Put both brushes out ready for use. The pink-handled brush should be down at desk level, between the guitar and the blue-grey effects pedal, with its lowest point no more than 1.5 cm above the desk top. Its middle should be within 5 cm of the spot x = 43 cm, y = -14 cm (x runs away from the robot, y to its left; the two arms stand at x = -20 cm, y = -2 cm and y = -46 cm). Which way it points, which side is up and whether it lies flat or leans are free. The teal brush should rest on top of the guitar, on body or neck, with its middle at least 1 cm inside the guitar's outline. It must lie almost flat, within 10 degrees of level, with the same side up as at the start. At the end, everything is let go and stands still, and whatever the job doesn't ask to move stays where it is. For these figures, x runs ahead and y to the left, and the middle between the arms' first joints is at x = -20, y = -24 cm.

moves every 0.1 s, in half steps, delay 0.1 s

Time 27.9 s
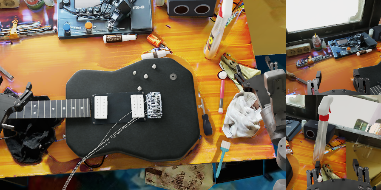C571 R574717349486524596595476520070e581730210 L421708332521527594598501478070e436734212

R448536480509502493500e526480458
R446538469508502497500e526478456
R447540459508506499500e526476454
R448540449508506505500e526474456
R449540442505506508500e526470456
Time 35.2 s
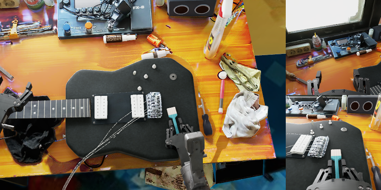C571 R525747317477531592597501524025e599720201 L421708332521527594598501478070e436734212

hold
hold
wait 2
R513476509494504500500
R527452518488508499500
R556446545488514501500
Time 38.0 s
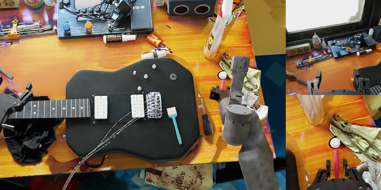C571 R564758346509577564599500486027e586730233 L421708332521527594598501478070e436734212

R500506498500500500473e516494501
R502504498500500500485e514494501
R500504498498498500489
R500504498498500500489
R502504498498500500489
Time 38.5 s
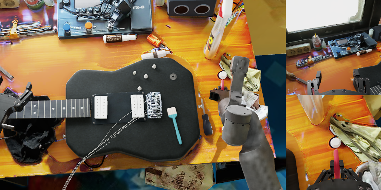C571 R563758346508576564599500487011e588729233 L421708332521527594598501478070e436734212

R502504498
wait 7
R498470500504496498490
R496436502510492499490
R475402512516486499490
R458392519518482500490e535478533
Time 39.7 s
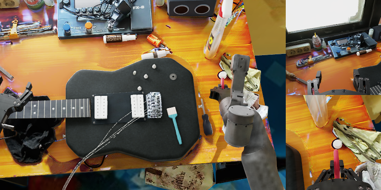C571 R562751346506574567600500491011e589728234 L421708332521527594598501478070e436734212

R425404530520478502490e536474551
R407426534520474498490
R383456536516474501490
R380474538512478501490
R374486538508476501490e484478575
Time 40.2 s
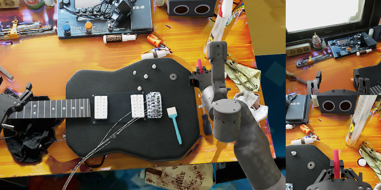C571 R540734353491564576599500512011e591724246 L421708332521527594598501478070e436734212

R374486540508476501490e483470579
R382488542506476499490
R378490542502474500490
R380490544500474498490
R382490544500476498490
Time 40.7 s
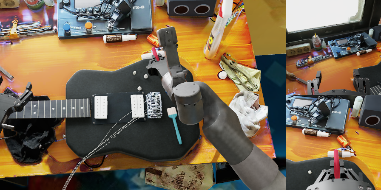C571 R509734363474563573594501533011e582718264 L421708332521527594598501478070e436734212

R380494546498474498490
R382496546494474496490e441432581
R388508547493476493490e433424579
R390518547493476491490
R415544537491482491490
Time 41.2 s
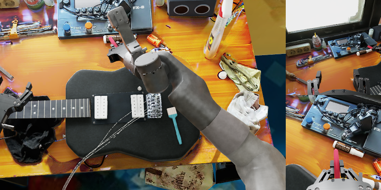C571 R479738374460568561584501554011e567705282 L421708332521527594598501478070e436734212

R437558529489490491490
R468562517489496489490
R483550509493498491490
R496526506
R498504504
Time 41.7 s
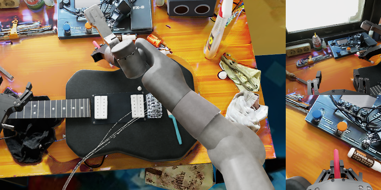C571 R468752378461577551580501560011e550695288 L421708332521527594598501478070e436734212

R496492504
R496492502
R496492502
R496492502
R498494502
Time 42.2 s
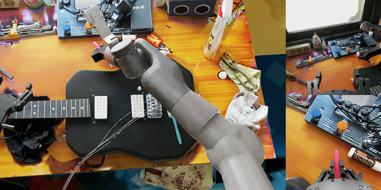C571 R468753378461577551580501560011e550695288 L421708332521527594598501478070e436734212

R498496502
hold
hold
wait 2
R500520500
R500538500
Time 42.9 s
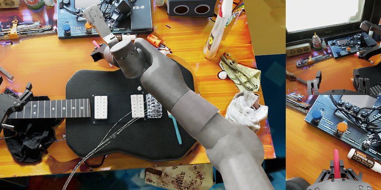C571 R467752379461576551580500560011e549694288 L421708332521527594598501478070e436734212

R500538496
R500524496
R500510498
R502506498
R500504498
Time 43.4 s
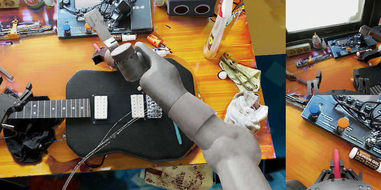C571 R467758379461577551580500560011e548695287 L421708332521527594598501478070e436734212

R500504498
R500504498
R500504498
hold
hold
R500500500500500500514
R500500500500500500514
R500500500500500500511
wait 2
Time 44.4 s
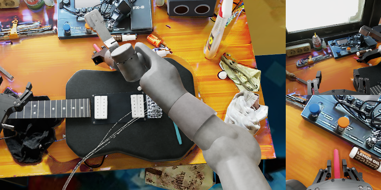C571 R467758379461577551580501560024e549695287 L421708332521527594598501478070e436734212

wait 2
R504470494502500502506
R507440491504500502506
R513422485511498509515
R518418477517498513512
R524438476515498513516
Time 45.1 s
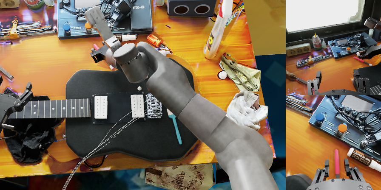C571 R469746376458572555579499561036e556698287 L421708332521527594598501478070e436734212

R518450477513498513511
R513472487507500509506
R504490496
R502496502e506494504
R502496502
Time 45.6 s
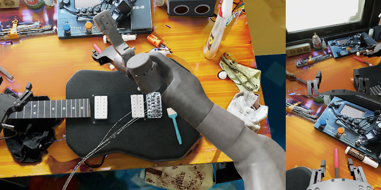C571 R472738372452565560579501562049e567703284 L421708332521527594598501478070e436734212

R504496504
R500496502
R500496502
R500496502
hold
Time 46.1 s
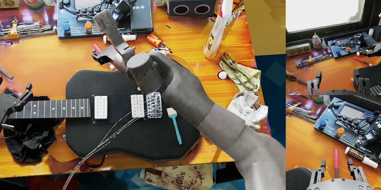C571 R472738373453564560579501562049e567702284 L421708332521527594598501478070e436734212

hold
hold
hold
hold
hold
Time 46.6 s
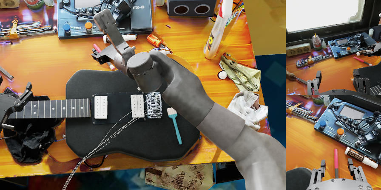C571 R472738373452564560579501562049e567702284 L421708332521527594598501478070e436734212

hold
hold
hold
hold
hold
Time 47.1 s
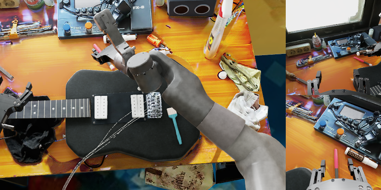C571 R472738373453564560579501562049e567702284 L421708332521527594598501478070e436734212

hold
hold
hold
hold
hold
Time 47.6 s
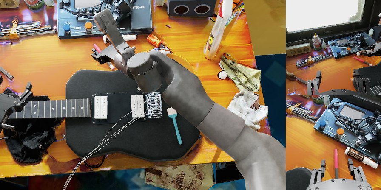C571 R472738373453564560579501562049e567702284 L421708332521527594598501478070e436734212

done
